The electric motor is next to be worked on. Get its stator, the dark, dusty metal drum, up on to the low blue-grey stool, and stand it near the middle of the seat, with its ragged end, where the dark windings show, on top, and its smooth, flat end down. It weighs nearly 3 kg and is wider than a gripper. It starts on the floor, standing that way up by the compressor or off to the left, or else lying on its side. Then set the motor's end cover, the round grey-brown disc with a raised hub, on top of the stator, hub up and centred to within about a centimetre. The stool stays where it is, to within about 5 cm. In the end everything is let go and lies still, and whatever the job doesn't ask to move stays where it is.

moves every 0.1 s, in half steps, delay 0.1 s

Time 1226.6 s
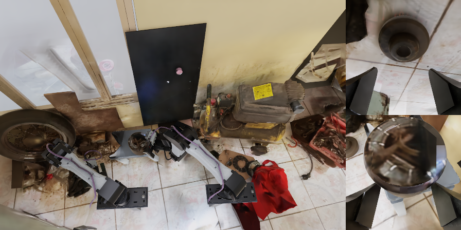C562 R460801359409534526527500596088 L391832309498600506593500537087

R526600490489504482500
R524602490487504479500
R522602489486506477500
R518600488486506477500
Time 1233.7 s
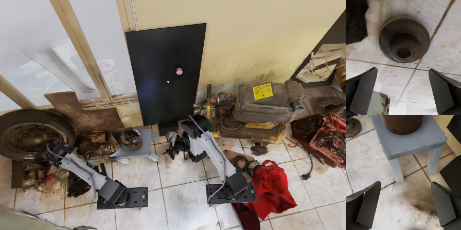C562 R489800355410538523527505596087 L391835309498600506593500537087

L504538501
L496530507
L489528513503500505500
L490524511
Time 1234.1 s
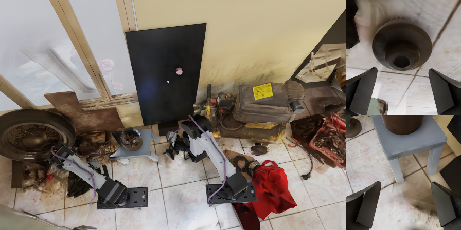C562 R489800355410538523527505596087 L392842308499600506593499537087

L496518507
L496516507
L494514508
L492516510
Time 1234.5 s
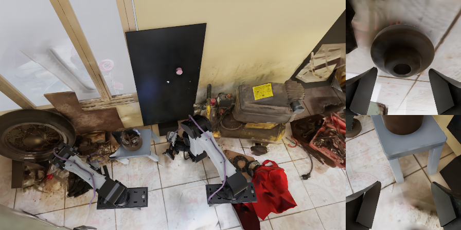C562 R489800355410538523527505596087 L392845308499600506593499537087

L494518508
L496512507
L498506507502500501460
L498502507502500501460
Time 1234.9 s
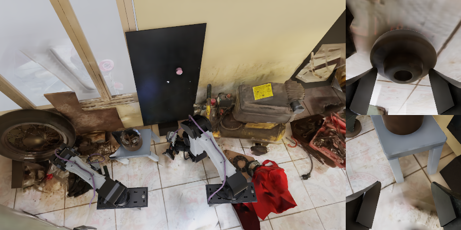C562 R489800355410538523527505596087 L392847308498600506593499537072

L496500507503500503460
L494500508503500503460
L494500508503500503460
L494500508503500503460
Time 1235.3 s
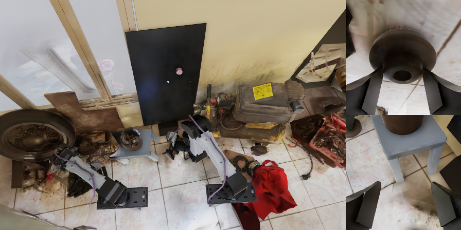C562 R489800355410538523527505596087 L392847308499600506593499537067

L493500506
L493500506
L495500503
L497500503
L497500503
L495500503
L497500503
L497500503
L497500503
L497500503
L497500503
L497500503
L497500503
L497466503
L497434503
L493402506
L477378516
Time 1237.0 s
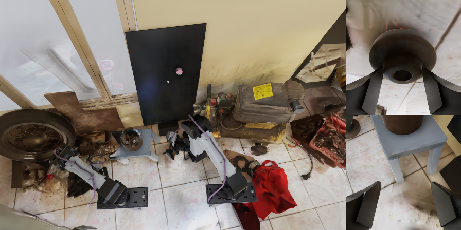C562 R489800355410538523527505596087 L397842305501600505593498537067

L454370532504500509490
L451370535506500509490
L464372529504500507490
L488376517
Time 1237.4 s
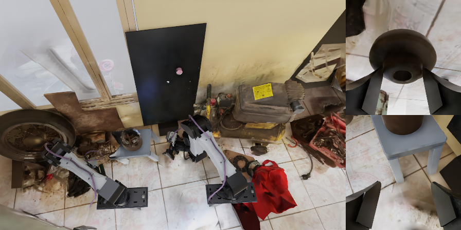C562 R489800355410538523527505596087 L392827308497600507593500537067

L511378512
L523380511497498495490
L532380515497498495490
L535380518497498495490
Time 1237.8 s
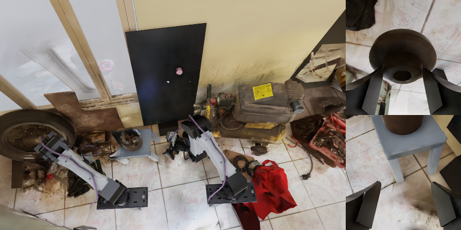C562 R489800355410538523527505596087 L393809311495600509594502535067

L542384519497496495490
L546386520497496495490
L550388519497494495490
L556390517494494493490
